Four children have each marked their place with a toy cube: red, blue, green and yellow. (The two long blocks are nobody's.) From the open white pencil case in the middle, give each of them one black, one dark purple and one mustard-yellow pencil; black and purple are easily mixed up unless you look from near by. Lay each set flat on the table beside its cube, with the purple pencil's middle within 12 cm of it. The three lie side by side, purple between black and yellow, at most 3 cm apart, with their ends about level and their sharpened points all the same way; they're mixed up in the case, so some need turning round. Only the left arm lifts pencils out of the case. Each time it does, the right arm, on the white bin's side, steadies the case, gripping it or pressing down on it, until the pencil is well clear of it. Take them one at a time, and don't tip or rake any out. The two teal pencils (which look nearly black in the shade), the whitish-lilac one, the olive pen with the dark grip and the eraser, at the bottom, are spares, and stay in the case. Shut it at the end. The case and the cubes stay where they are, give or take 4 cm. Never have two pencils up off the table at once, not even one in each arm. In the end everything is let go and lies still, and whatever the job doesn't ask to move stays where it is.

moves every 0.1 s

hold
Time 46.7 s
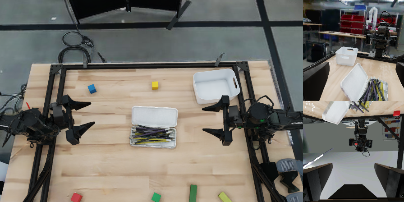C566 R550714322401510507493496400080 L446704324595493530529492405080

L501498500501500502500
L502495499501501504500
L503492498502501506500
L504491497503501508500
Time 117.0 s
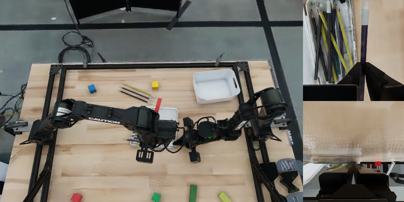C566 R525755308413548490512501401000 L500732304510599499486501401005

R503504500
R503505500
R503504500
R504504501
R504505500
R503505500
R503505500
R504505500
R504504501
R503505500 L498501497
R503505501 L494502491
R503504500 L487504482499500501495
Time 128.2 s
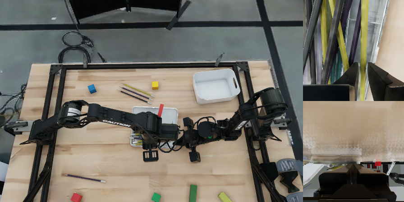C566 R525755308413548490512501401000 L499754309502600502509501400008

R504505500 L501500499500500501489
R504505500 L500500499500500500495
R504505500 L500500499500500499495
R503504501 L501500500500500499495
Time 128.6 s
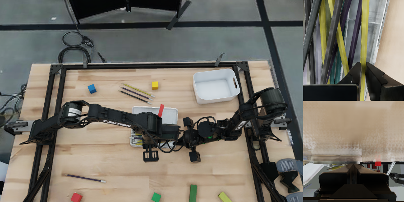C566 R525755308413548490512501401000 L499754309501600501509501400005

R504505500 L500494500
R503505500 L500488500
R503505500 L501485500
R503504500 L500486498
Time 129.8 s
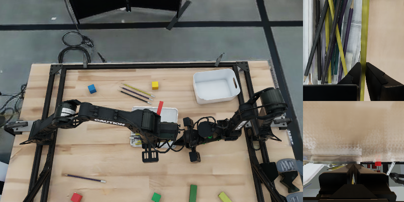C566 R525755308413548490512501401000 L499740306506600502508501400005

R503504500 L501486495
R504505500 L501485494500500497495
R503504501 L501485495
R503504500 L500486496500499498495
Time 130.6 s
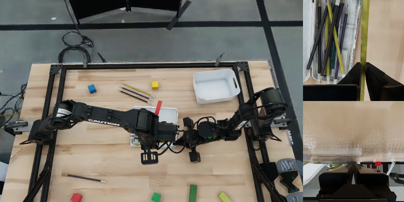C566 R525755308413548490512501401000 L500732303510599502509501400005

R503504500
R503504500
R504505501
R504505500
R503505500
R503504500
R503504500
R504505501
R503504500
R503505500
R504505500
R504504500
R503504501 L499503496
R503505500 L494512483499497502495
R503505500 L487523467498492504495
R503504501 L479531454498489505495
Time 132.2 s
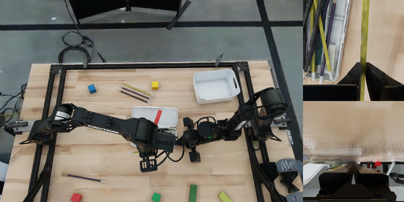C566 R525755308413548490512501401000 L497738294508600502516501401005

R504505500 L473536451498488506495
R504505500 L469536451498488506495
R503504500 L467533458499488506495
R503504500 L471526468501490504495
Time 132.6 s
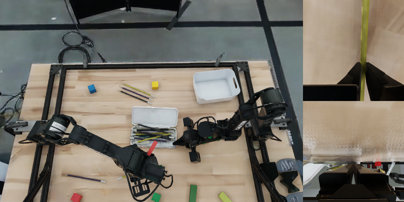C566 R525755308413548490512501401000 L485751276500600501532501405005

R503504501 L481516482501494502495
R504505501 L492507493
R503505501
R503505500
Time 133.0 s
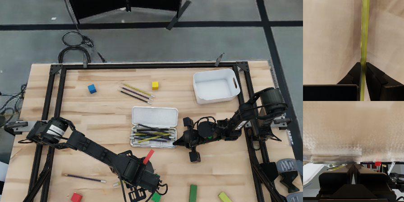C566 R525755308413548490512501401000 L482754272499600502535502406005

R503504500
R504504500
R503505501
R504505501
R503504500
R504505499
R503504501
R504504501
R503505501
R503505500
R503504500
R503504500 L500503500
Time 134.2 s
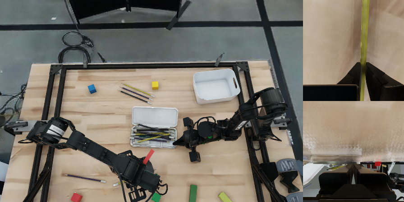C566 R525755308413548490512501401000 L482754272499600502535502406005

R504505500 L500506500
R504505500 L499508501
R503505501 L500507501
R503505500 L500505500
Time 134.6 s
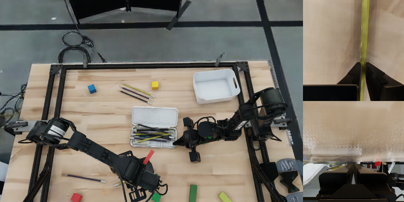C566 R525755308413548490512501401000 L482756272499600502535502407005

R503504500 L499504500
R504505501 L499503500
R504504500 L499502501
R504505500 L499502500
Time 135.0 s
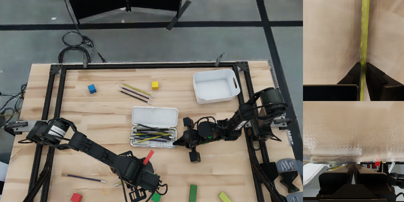C566 R525755308413548490512501401000 L482757273499600502536502407005

R503505501 L500502501500499501514
R503504500 L500501500500499501506
R504505500
R504505500
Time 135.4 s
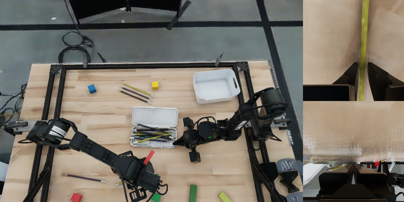C566 R525755308413548490512501401000 L482758273498600502536502407011

R503504500
R503504500
R503505500
R503505500 L500494500
R503505501 L500489501
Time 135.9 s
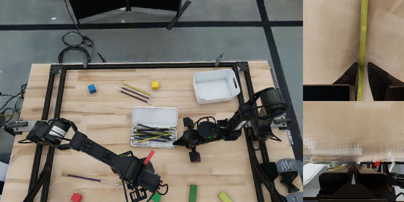C566 R525755308413548490512501401000 L482756273499600502536502407011

R504505501 L501487500
R504505500 L499492500
R504505500 L500497500
R503504500
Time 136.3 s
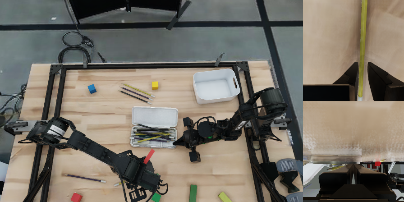C566 R525755308413548490512501401000 L482754273498600502536502407011

R503504500
R504505501
R503504501
R504505500
R503505500
R504505499
R503504500
R503504501
R503504501
R504504501
R503505500
R503504500
R503504500
R503504500
R503505501
R503505500 L503496501500502498500
R503504500 L509483503499507496500
R504504500 L516467507499512492500
R503505500 L521453512500516489500
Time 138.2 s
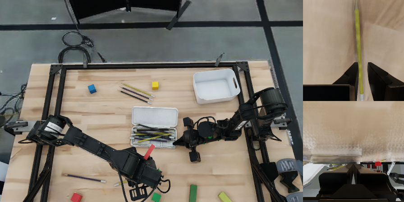C566 R525755308413548490512501401000 L486745274506600500525499403011

R503505501 L521444514501519487500
R503504500 L518442517502519487500
R503504500 L514447517503517488500
R503504500 L509457515503514490500
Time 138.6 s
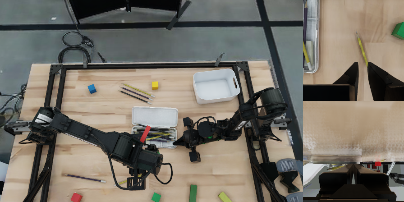C566 R525755308413548490512501401000 L493723281522597500500500400011

R504505501 L505472510502509494500
R504505500 L501489504501504498500
R503504500 L500498501
R503504500 L500502501
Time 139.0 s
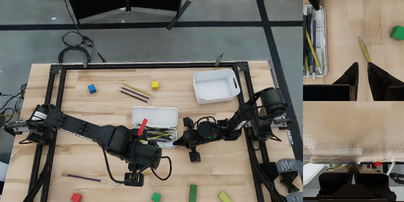C566 R525755308413549490512501401000 L494718283526597499495501400011

R503504500
R503505500
R503505500
R504505501
R504504500
R503504500
R503505501
R504505500
R504504500
R504505500
R503505500
R503504500
R503505501
R503505501
R503504500
R504505500
R504504500 L504506507501501501500
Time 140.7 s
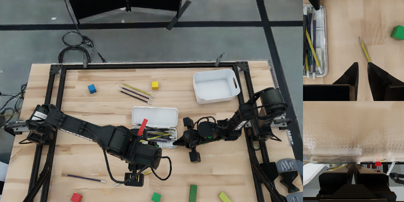C566 R525755308413548490512501401000 L494719283526597500494501400011

R503505500 L514523526503503506500
R503505501 L523543549505505511500
R503504500 L524557568504506515500
R504505500 L517560573502507516500
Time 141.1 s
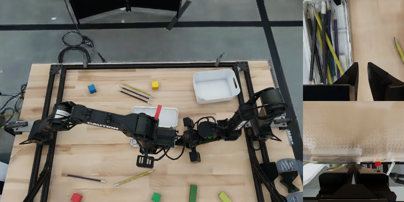C566 R525755308413548490512501401000 L501736304510599503487504401011

R503504500 L509553566499506514500
R504505501 L503536542498504509500
R504505500 L501515517499502504500
R503504500 L501503503
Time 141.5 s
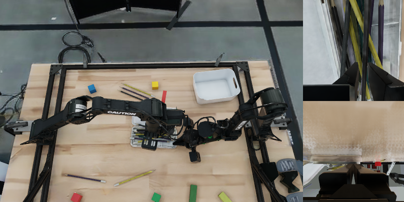C566 R525755308413548490512501401000 L502748319499600501482501402011

R503504501 L501499498
R503504500
R503505500
R503505501
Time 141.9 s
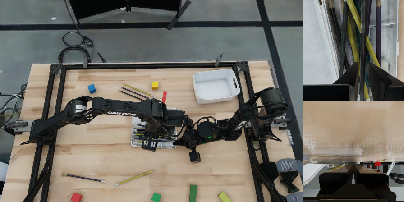C566 R525755308413548490512501401000 L502748319499600501482501402011

R503504500
R504505500
R504505500
R503504501
R503504500
R503504500
R504505500
R503505501
R503505500
R503504500
R504505500
R504504501
R504505500
R503505501
R503505501 L500504500
R503504500 L501509499
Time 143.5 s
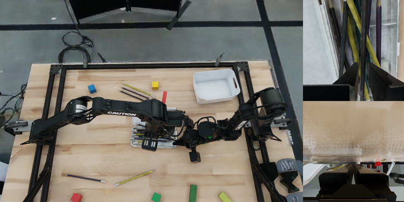C566 R525755308413548490512501401000 L502749319499600501482501402011

R504505500 L501507500
R504505500 L500504499
R503504501 L500503500
R503504500 L500503500
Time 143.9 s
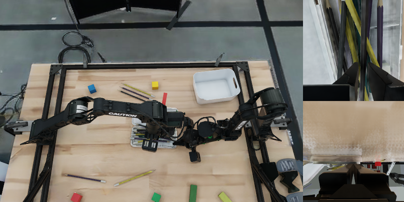C566 R525755308413548490512501401000 L502751319499600501482501402011

R503505500 L500501500500500499489
R503505500 L499500500500500499489
R504504500 L500500500500500500495
R504505501 L500500500500500500495
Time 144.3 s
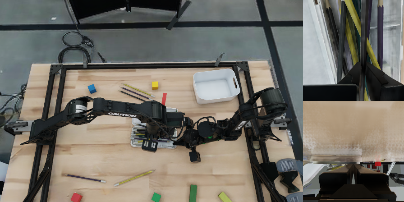C566 R525755308413549490512501401000 L502752319499600501482501402006

R503505500 L500500500500500500495
R503505500 L500494500
R504505501 L500488500
R504505500 L500486500
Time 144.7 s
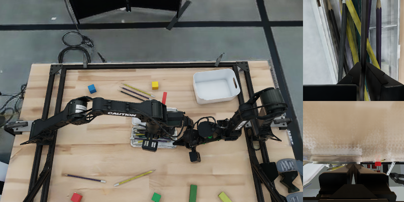C566 R525755308413548490512501401000 L502749319499600501482501402006

R503504501 L499486496499500499495
R503504500 L499488492499500498495
R503504500 L498489490500500498495
R504505500 L498490489500500498495
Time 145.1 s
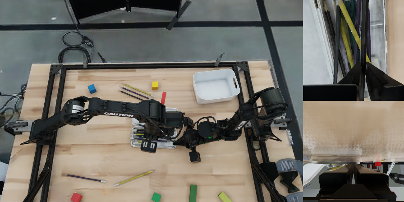C566 R525755308413549490512501401000 L502744315501600500482501402006

R503504500 L498489490499500497495
R503504501 L498489490
R503505501 L498489491499500498495
R503504500 L499493493
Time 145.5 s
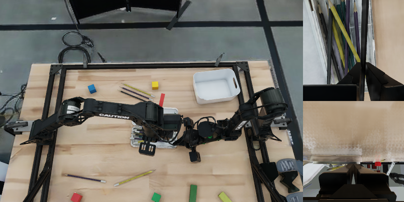C566 R525755308413549490512501401000 L501740312504600500482500402006

R503504500 L499492493500500498495
R503504500 L498491491500500498495
R503505500 L498489490500500497495
R503504500 L498489490
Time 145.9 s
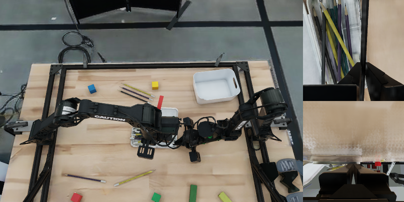C566 R525755308413549490512501401000 L501737308507600499481501402006

R504505500 L498489490499500498495
R504505500 L498489490499500498495
R503505501 L498489489499500497495
R503505500 L499493493
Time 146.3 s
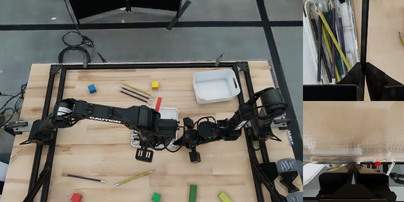C566 R525755308413549490512501401000 L500732304510599499482501402006

R504504500 L499497498
R504504501 L500499501
R503505501
R503505500
R504505500
R504505500
R504505500
R503504500
R503504500
R503504500
R503505500
R503504500
R504504500
R503505500 L499501497
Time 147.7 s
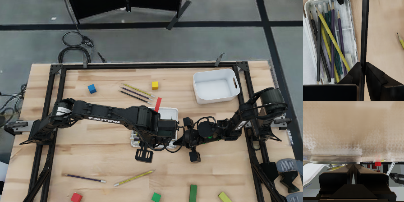C566 R525755308413549490512501401000 L500732304511599499482501402006

R503504500 L494502489
R503504500 L486505478500500502495
R503505501 L477507468
R503505501 L469509462499499503495
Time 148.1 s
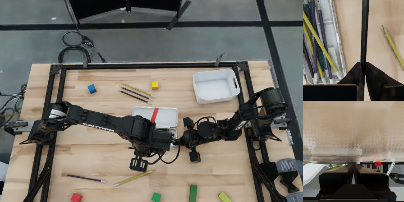C566 R525755308413549490512501401000 L495733296509600498482500402006

R503504501 L461512459499499503495
R504505500 L454513458499500503495
R503504500 L447516460500500503495
R503504500 L442517464501499503495
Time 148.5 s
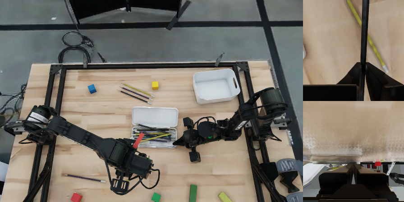C566 R525755308413548490512501401000 L475739277506600498483499402006

R503505501 L437519470501499504495
R504505500 L436519476501500503495
R504505500 L437520485501500503495
R503504500 L440519491501500502495
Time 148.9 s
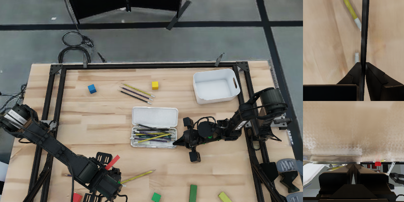C566 R525755308413549490512501401000 L451746268502600499483500401006

R503505500 L445518497502499502495
R503504500 L452517501502499502495
R504505501 L461514504
R504505500 L472511505
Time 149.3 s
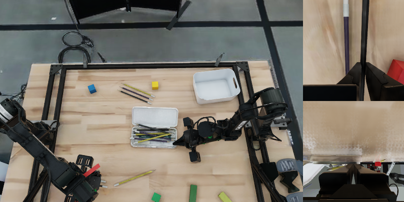C566 R525755308413549490512501401000 L434751267500600501484501401006

R503505500 L484506503501500501495
R503504500 L494502502
R503504501
R504505501
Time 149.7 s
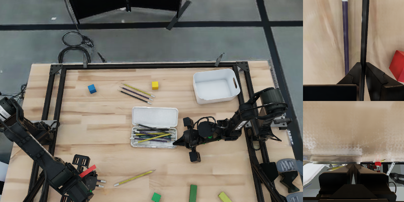C566 R525755308413549490512501401000 L430753268500600502484501401006

R504505500
R503505500
R503505500
R503504500
R503504501
R503504501
R504505500
R504505500
R503504500
R503504500
R503504501
R503504500 L500504500
R503505500 L500507500
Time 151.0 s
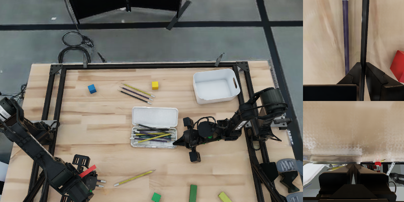C566 R525755308413549490512501401000 L430754268500600502484502401006

R504505501 L500508500
R504504500 L500508500
R504505499 L500507500
R503504500 L500505500
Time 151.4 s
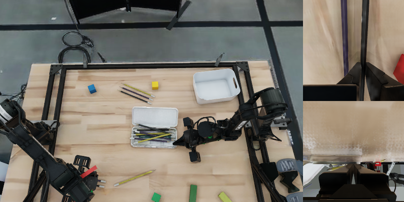C566 R525755308413549490512501401000 L430756268500600502484502401006

R503504501 L500503500
R503504500 L500502500
R503504500 L500502499
R504505500 L500502499
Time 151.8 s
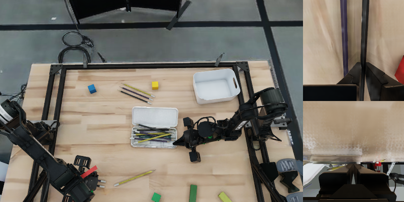C566 R525755308413549490512501401000 L430757268500600502484502401006

R504506500 L499502500500500500514
R503504500 L500501500500500500506
R503504500
R503505500
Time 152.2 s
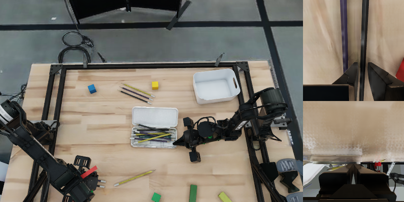C566 R525755308413549490512501401000 L430758268499600502484502401012

R504505500
R504504500
R504505500
R503504501 L501494500
R503504500 L501488500
R503505500 L500484500
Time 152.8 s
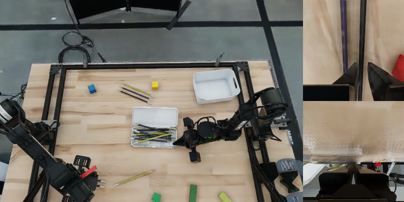C566 R525755308413549490512501401000 L430755268500600502484502401011

R503505500 L500490500
R504505500 L500497500
R504505500
R504505500
R503505500
R504505500
R504505500
R503504501
R503504501
R503505500
R503505500
